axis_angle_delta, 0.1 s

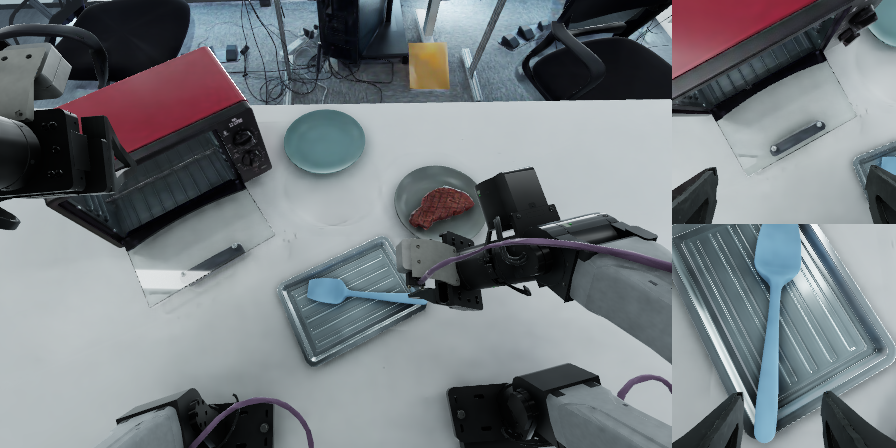R 187 -101 90, 10 60 -80, 99 -10 5, 39. L 272 277 314, 47 0 -88, 2 -100 1, 75. Camera 53 20 591, 44 0 -90, -6 -100 -3

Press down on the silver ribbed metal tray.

right position: -0.5 0.0 0.9; rotation: 0.20 0.98 -0.01 1.5; gripper: 4.0
left position: 0.0 0.0 0.0; gripper: 7.6
